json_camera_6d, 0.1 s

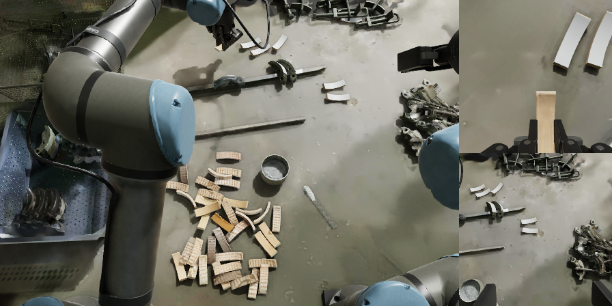R 330 -144 646, 0 -6 100, 100 -5 0, 88. L -20 -310 1123, 2 41 91, 75 60 -28, 18. Camera 950, -1 -42 -91
{"right": {"position": [0.330, -0.144, 0.646], "rotation": [-0.052, -0.997, -0.063, 0.999, -0.052, -0.003], "gripper": 0.088}, "left": {"position": [-0.020, -0.310, 1.123], "rotation": [0.661, -0.687, 0.302, 0.751, 0.597, -0.284], "gripper": 0.018}}

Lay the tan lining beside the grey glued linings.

{"right": {"position": [0.330, -0.144, 0.646], "rotation": [-0.052, -0.997, -0.063, 0.999, -0.052, -0.003], "gripper": 0.088}, "left": {"position": [-0.020, -0.311, 1.126], "rotation": [0.661, -0.687, 0.302, 0.750, 0.597, -0.284], "gripper": 0.000}}
